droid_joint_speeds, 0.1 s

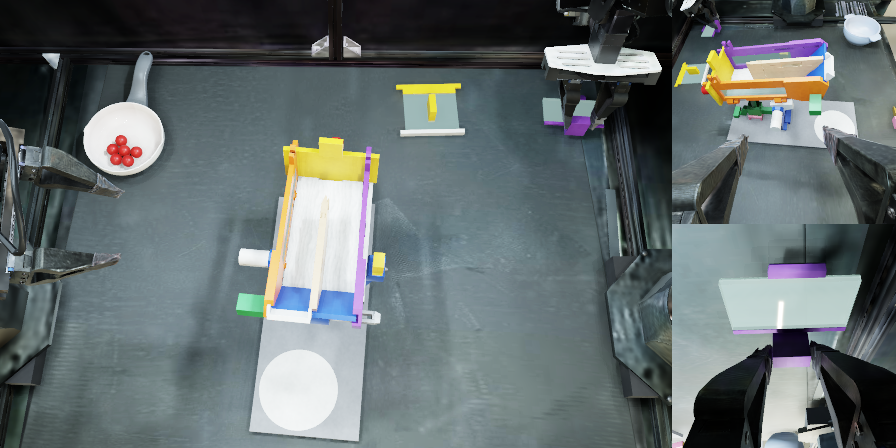R joints -76 20 18 7 71 14, 300 -362 39, -34 2 -94, -4 -100 0, 28. L joints 4 -55 48 3 36 -3, 30 204 304, 8 -87 -49, -100 -9 0, 59. Camera -173 -23 868, 35 2 -94, 2 -100 -1

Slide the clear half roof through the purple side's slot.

[0.20, -0.39, 0.10, -0.02, 0.35, -0.17, 1.00, 0.00, 0.00, 0.00, 0.00, 0.00, 0.00, 0.00]
